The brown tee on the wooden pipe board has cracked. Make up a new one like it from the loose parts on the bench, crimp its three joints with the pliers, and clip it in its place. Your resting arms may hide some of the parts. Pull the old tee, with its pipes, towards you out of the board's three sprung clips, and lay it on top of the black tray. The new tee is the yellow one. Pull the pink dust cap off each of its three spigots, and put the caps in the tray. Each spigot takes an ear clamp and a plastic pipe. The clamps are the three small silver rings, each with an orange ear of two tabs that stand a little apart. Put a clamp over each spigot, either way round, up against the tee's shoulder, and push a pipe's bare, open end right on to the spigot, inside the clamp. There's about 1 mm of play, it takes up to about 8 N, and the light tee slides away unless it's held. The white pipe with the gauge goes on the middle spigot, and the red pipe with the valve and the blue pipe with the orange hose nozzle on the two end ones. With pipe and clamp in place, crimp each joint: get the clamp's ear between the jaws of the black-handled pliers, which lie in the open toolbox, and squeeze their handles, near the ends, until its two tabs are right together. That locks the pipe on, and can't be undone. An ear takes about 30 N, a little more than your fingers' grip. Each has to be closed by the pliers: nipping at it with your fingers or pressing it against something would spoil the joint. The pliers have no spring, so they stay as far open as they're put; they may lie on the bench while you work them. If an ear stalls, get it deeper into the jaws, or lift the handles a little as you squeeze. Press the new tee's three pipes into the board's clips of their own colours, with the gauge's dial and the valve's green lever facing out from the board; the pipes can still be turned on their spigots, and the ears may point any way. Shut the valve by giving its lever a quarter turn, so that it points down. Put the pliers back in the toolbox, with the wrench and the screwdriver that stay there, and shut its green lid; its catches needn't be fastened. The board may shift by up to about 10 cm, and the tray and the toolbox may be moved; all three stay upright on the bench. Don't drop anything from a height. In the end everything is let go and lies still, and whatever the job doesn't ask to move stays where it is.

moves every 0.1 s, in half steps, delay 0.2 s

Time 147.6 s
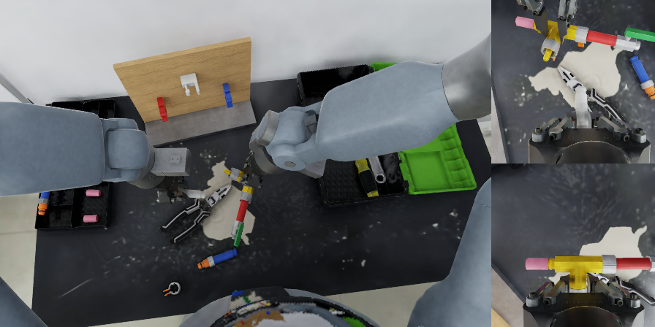C570 R497712318469595508474499403024e579572304 L467707310518598502492504400018e425553273

L514490533500510504490
L514490529498512504490e495516514
L516490531498512504490e485522513
L514492527500508502490
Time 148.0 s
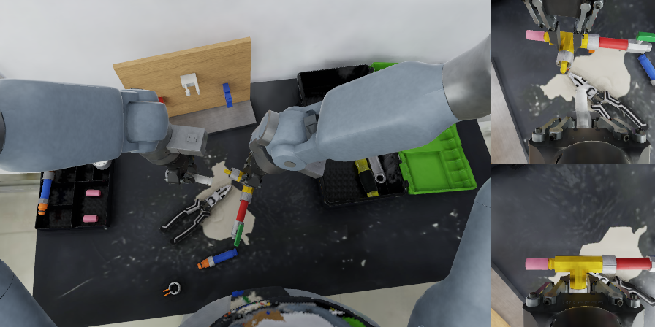C570 R497712318469595508474499403024e579572304 L470705316516599500484502401018e427555276

L511494521500506502490
L507494514498506502490
L507496512500506502490e482518507
L507496512500506502490e476522506
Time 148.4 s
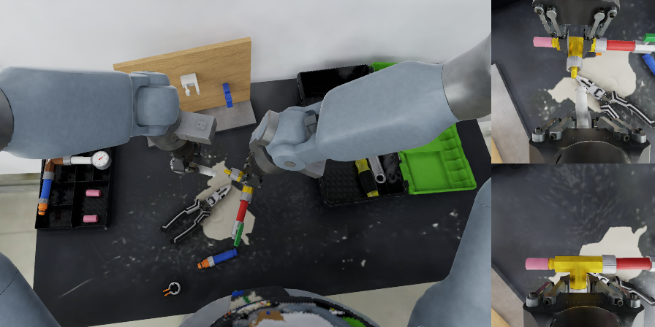C570 R497712318469595508474499403024e579572304 L473703320514599498479501402018e426558278

L509496509
L507496512500504502490
L503498508
L504498504e488512503
